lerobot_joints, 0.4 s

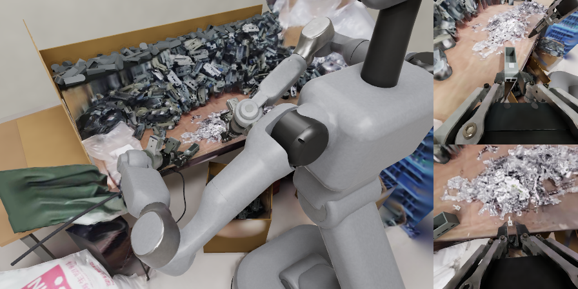R joints -156 -89 94 96 146 21 72, 433 116 11, 49 0 -87, 0 -100 0, 17. L joints 65 -28 -18 -88 -32 1 56, 430 292 22, 37 -73 -57, -89 -46 0, 25. Camera -291 553 853, 61 -34 -71, -48 -88 0
{"right_j1.pos": -155.6, "right_j2.pos": -89.3, "right_j3.pos": 94.0, "right_j4.pos": 95.8, "right_j5.pos": 146.4, "right_j6.pos": 20.5, "right_j7.pos": 72.0, "right_grip.pos": 19, "left_j1.pos": 64.6, "left_j2.pos": -28.1, "left_j3.pos": -18.3, "left_j4.pos": -88.2, "left_j5.pos": -32.1, "left_j6.pos": 0.8, "left_j7.pos": 56.3, "left_grip.pos": 28}

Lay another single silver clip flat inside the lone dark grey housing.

{"right_j1.pos": -155.7, "right_j2.pos": -89.1, "right_j3.pos": 93.7, "right_j4.pos": 95.9, "right_j5.pos": 146.1, "right_j6.pos": 20.6, "right_j7.pos": 71.6, "right_grip.pos": 3, "left_j1.pos": 64.6, "left_j2.pos": -28.1, "left_j3.pos": -18.3, "left_j4.pos": -88.2, "left_j5.pos": -32.1, "left_j6.pos": 0.8, "left_j7.pos": 56.3, "left_grip.pos": 19}
